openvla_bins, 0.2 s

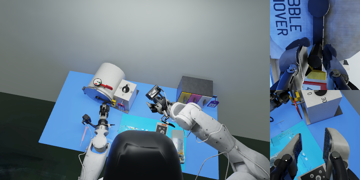R 78 58 956, -61 -21 76, 68 -64 36, 32. L -189 93 1153, 0 -83 56, 4 -56 -83, 18. Camera 1167, 1 -48 -87

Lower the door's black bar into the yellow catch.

128 128 128 128 128 128 68 128 128 128 129 128 128 24
